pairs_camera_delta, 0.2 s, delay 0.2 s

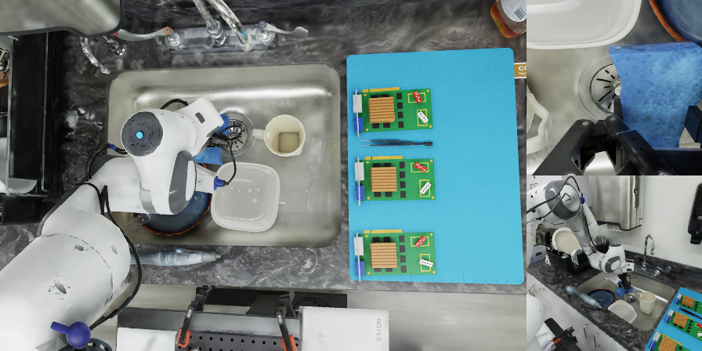R -126 -88 968, 18 -7 98, -97 -17 17, 58. Camera 865, -13 -8 -99

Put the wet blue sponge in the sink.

position x=+5 y=-21 z=+39 rotation rx=+1.5 ry=-1.0 rz=+1.6 grip=-40
